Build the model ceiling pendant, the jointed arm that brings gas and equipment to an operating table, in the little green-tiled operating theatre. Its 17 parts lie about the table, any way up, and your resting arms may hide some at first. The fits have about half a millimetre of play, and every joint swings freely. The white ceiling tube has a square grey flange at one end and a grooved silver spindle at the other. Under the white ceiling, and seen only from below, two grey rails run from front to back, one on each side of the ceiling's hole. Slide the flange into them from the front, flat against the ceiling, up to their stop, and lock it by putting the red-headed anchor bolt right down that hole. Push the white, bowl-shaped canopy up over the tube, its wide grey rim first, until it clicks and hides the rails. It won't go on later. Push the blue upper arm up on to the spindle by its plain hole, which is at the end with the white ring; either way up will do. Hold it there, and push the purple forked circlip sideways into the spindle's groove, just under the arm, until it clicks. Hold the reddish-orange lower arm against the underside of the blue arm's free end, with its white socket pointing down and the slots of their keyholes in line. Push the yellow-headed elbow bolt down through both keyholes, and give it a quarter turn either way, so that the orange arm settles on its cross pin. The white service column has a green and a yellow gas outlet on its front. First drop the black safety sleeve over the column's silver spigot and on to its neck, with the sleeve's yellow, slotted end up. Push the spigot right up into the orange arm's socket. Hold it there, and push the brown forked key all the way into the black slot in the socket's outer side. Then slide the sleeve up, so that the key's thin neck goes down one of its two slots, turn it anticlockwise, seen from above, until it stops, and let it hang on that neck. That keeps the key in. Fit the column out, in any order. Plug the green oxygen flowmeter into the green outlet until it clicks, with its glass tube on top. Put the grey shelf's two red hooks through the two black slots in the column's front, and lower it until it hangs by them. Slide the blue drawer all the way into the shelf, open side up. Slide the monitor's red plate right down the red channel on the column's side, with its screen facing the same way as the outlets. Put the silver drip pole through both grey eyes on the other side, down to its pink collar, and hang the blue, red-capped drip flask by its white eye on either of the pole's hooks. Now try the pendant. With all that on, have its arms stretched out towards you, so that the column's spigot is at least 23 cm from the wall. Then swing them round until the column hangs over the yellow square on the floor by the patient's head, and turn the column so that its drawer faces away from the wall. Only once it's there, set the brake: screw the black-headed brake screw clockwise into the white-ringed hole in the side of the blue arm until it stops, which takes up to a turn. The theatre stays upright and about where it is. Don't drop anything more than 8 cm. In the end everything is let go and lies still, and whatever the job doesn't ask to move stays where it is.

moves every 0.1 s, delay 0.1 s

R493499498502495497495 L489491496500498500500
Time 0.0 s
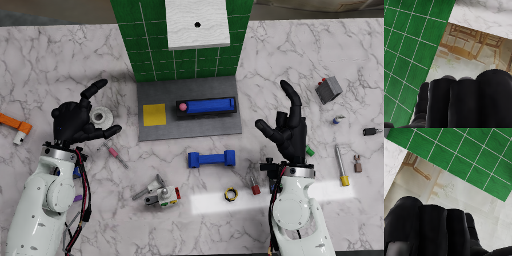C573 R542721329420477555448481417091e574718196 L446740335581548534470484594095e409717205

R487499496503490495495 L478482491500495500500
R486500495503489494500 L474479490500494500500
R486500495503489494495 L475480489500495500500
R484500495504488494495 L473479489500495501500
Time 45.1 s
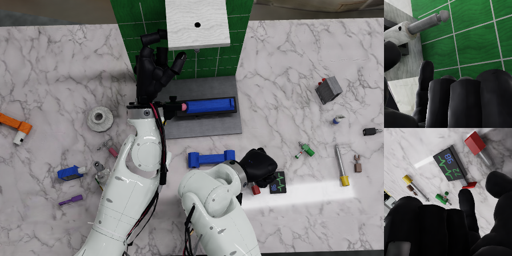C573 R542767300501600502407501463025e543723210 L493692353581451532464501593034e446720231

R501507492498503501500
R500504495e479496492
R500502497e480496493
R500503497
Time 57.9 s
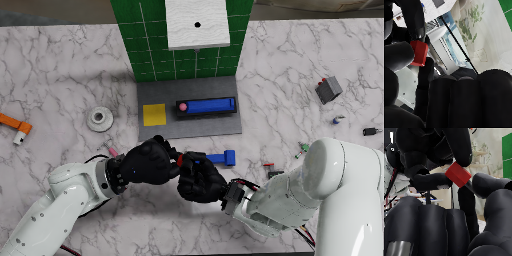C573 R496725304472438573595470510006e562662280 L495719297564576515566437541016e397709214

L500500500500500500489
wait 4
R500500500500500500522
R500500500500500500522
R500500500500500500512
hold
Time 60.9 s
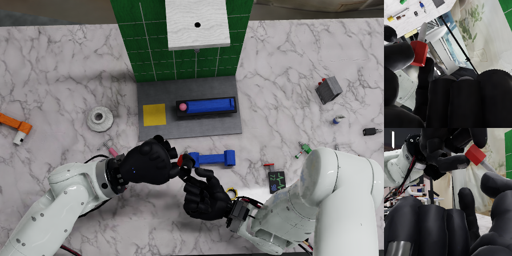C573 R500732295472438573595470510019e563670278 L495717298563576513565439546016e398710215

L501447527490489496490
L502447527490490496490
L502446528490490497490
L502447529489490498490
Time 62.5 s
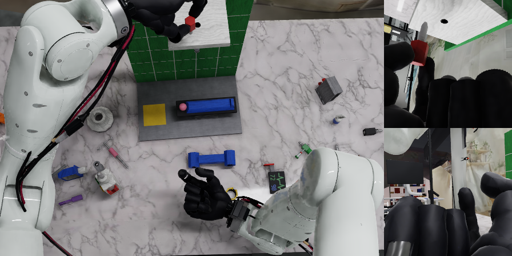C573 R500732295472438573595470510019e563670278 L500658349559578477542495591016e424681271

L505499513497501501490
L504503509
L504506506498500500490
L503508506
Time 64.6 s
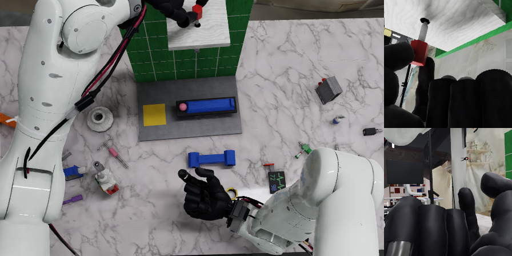C573 R500732295472438573595470510019e563670278 L503663356557577472542502591015e429677274

L500511500
L499511500
L499511500
L499513500
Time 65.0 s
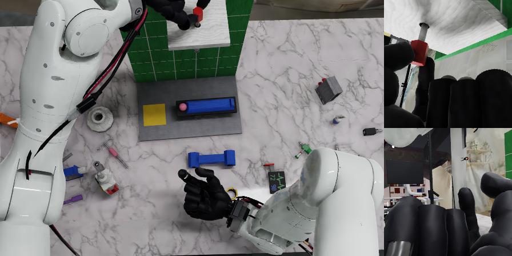C573 R500732295472438573595470510019e563670278 L503665356558577472542501591015e429678274

L499514500
L499511500
L499508500
L499509500
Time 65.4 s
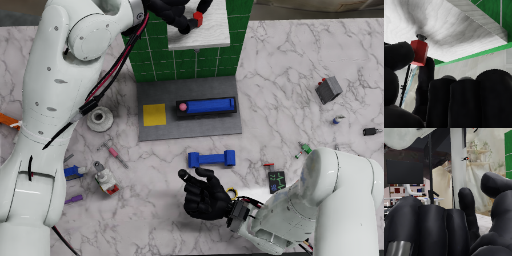C573 R500732295472438573595470510019e563670278 L503670356558577472542502591015e428680273

L499507500
L499504500
L499502500
hold
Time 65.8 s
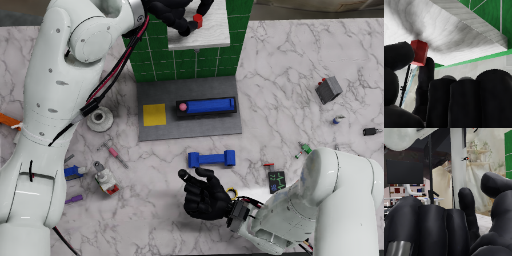C573 R500732295472438573595470510019e563670278 L503671356558577472542502591015e428680273

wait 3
L499501500500500500522
L499501500500500500522
L500501500500500500515
hold
hold
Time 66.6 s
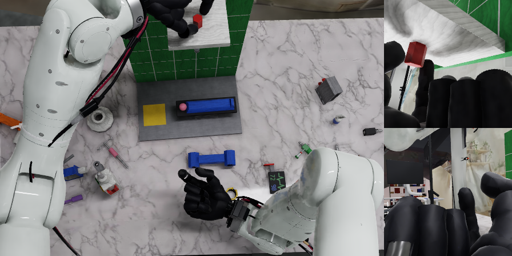C573 R500732295472438573595470510019e563670278 L503671356558577472541502591029e428680272

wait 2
L496494502
L492489504
L484478509
L479471511
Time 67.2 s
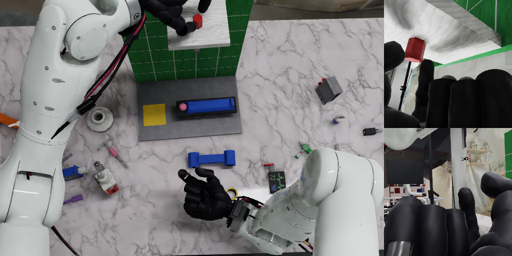C573 R500732295472438573595470510019e563670278 L501668357557577471542502591029e428678273

L485478509
L494490504
hold
hold
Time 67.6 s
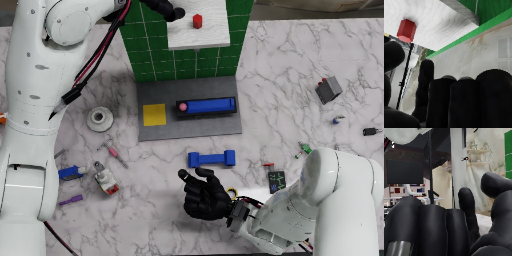C573 R500732295472438573595470510019e563670278 L497663360557577472542502591029e426676274

hold
L489500489502497497500
L478501478505494493500
L472504473507493492500
L483505482504496495500
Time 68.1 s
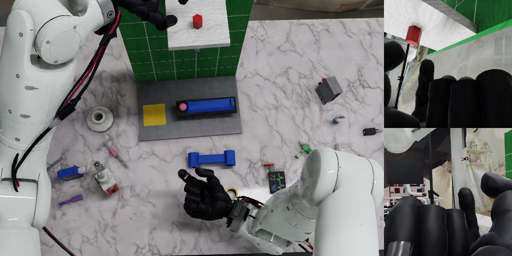C573 R500732295472438573595470510019e563670278 L490663353565574481535494593029e420683268

L482508485504495495508
L477511482506493493508
L471516480506492492500
L472521483505492492505
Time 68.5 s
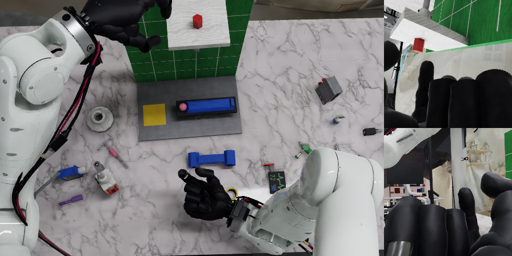C573 R500732295472438573595470510019e563670278 L482666346572569492527483595035e412695257

L472525487504492493505
L472528488503492494500
L482518492502495496500
L483520495501495497500
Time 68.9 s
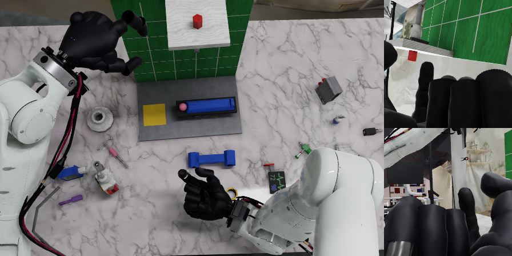C573 R500732295472438573595470510019e563670278 L473674342578562502516477596039e407705242

L480524496502494496500
L475532495501493496500
L484522496500496498500
L485522497500496499507
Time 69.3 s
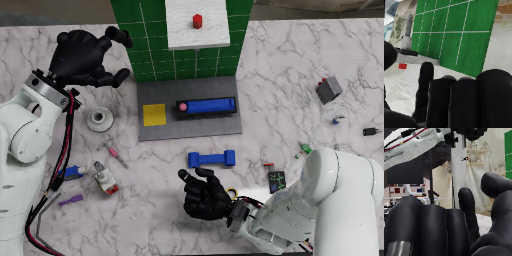C573 R500732295472438573595470510019e563670278 L466683340581559509508474596039e405710232

L482525499500495499507
L478534498499495498500
L485522499499497499500
L486524500498496500500
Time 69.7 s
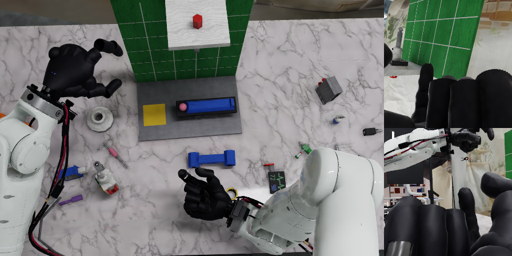C573 R500732295472438573595470510019e563670278 L459693340581557514502474597044e404712225

L483527501498495500500
L480535500497495500500
L486523500498497500500
L487523500498497501505
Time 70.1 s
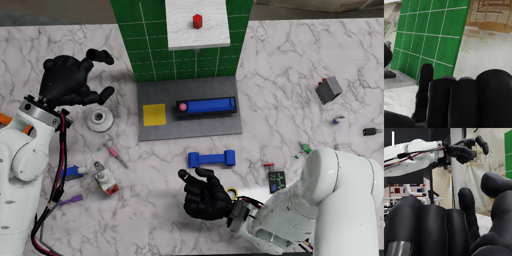C573 R500732295472438573595470510019e563670278 L454703340580557517496476597044e404713220

L484528501497497502505
L481536501496496502500
L487523501498497501500
L488523500497497501500
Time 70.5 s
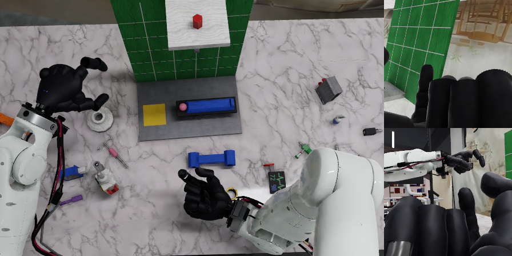C573 R500732295472438573595470510019e563670278 L448713340579559518493480598048e403713217

L485527501496497502500
L482535501495496503500
L489523500497498502500
L490524499497498502500
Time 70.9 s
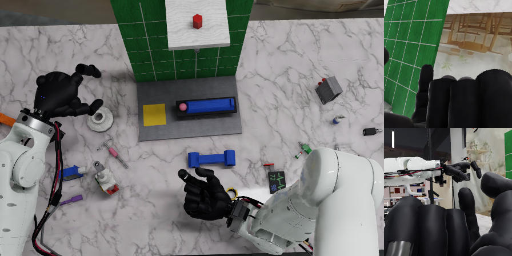C573 R500732295472438573595470510019e563670278 L443723340576562518489484598048e403713216

L487529500497498503500
L484537500495497504500
L490524500497498503500
L490523499497498503500
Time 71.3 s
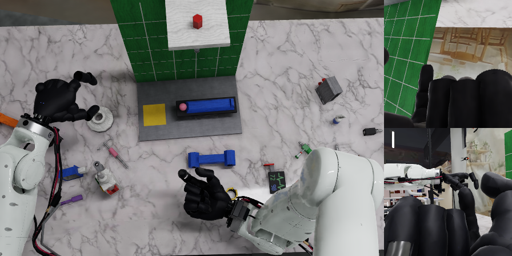C573 R500732295472438573595470510019e563670278 L438734340573566518487488598048e403713215

L488529499496498503500
L485536499495498504500
L490523500497499503500
L491522500498499503500
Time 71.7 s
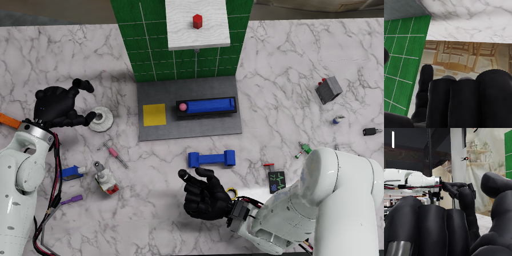C573 R500732295472438573595470510019e563670278 L433745340570570516485493599048e403713216

L489527500497499503500
L487533499495498504500
L491522500497498503500
L494518501498499502500
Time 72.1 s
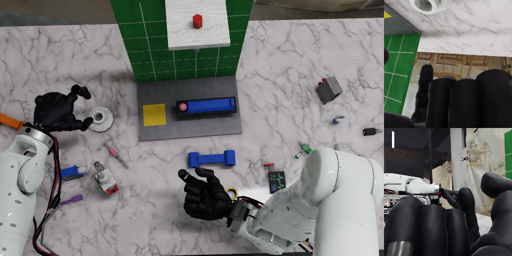C573 R500732295472438573595470510019e563670278 L429755340566573514483496599048e403713217

L494517501
L494516500498499502500
L495514500
L496511500
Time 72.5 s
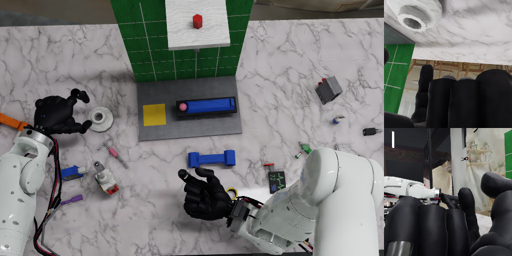C573 R500732295472438573595470510019e563670278 L427761340565575513482498598048e404713218

L497509500499500501500
L497507500
L498506501499500501500
L498507500
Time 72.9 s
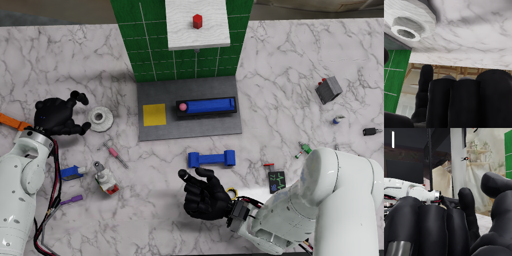C573 R500732295472438573595470510019e563670278 L425764339564576512482499598048e404713219

L498507500499499501500
L499505500
hold
hold
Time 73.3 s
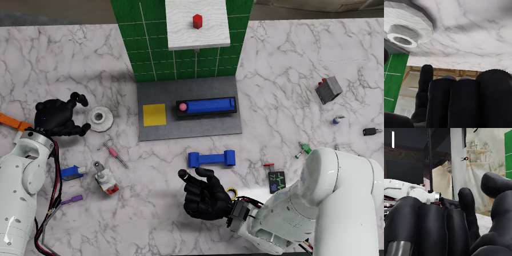C573 R500732295472438573595470510019e563670278 L425766339563576512481500598048e404713220

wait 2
L505507502
L510513502
L512515502
L507509501
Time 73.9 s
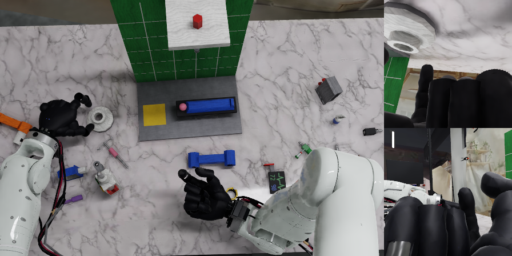C573 R500732295472438573595470510019e563670278 L428770340563577512481500598048e406714221

L505506502
L505506502
L506507502
L505506501
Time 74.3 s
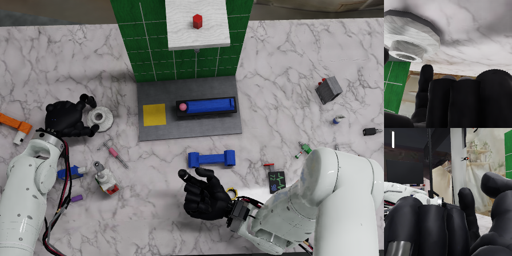C573 R500732295472438573595470510019e563670278 L430773341563577512481500598048e408714223

L504504501500499500500
L504504501
L504505501
L503505501
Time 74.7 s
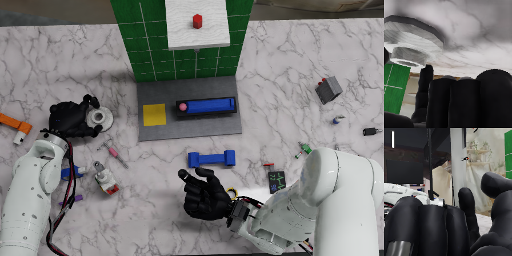C573 R500732295472438573595470510019e563670278 L431775341563577512480500598048e409715223

L502502501501500500460
L501500500501500500460
L500503498499500501468
L500504498499500501469
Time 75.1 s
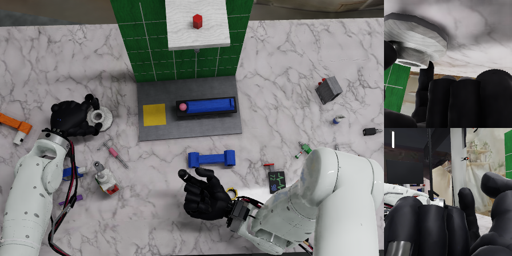C573 R500732295472438573595470510019e563670278 L432774342563576513480499598036e410715224

L500503498499500500469
L500503498
L500503498
L500503498
L500503498
L500503498
L500503498
L500503498
L500503498
L500503498
L500503498
L500503498
L500503498
L500503498
L500491498
L500480498
L499470500
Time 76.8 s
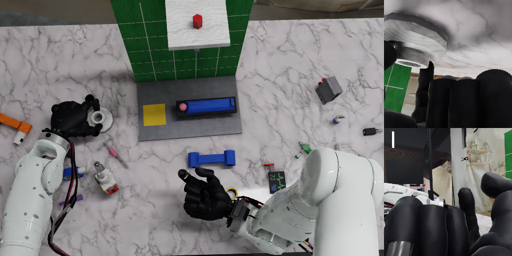C573 R500732295472438573595470510019e563670278 L432773340563577511481502598036e409715222

L499464504
L499475504
L499487504
L499494503
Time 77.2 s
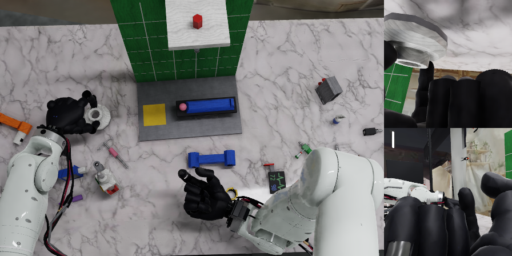C573 R500732295472438573595470510019e563670278 L432766340563577511481501598036e407714220

L499494503
L499494503
L499494504
L499495503
L499496503
